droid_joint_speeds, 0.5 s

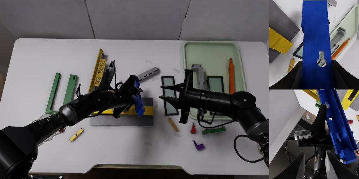R joints 7 80 -45 80 53 29, 291 -94 261, 33 84 -43, -82 4 -57, 26. L joints -39 100 -57 -55 15 -42, 320 -9 157, 38 -59 -71, 65 -38 66, 36. Camera 32 2 929, 37 0 -93, 2 -100 1

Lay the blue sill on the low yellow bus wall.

[0.00, 0.00, 0.00, 0.00, 0.00, 0.00, 0.74, 0.05, 0.00, -0.13, -0.51, 0.18, -0.10, 1.00]
